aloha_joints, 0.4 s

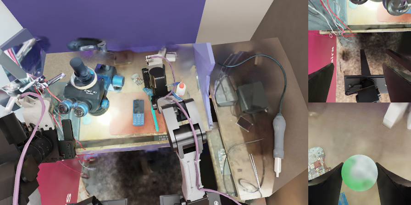R joints 11 129 71 34 3 1, 565 -70 20, 90 13 -41, 14 -99 0, 49. L joints 19 61 86 -80 12 16, 199 215 295, 61 -1 -79, -2 -100 0, 79. Camera 39 -48 884, 41 -2 -91, -8 -100 -1
[0.328, 1.065, 1.505, -1.389, 0.212, 0.277, 0.91, 0.194, 2.247, 1.237, 0.587, 0.050, 0.025, 0.57]

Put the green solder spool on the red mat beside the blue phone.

[0.328, 1.065, 1.505, -1.389, 0.212, 0.277, 0.92, 0.202, 2.124, 1.179, 0.502, 0.050, 0.027, 0.08]
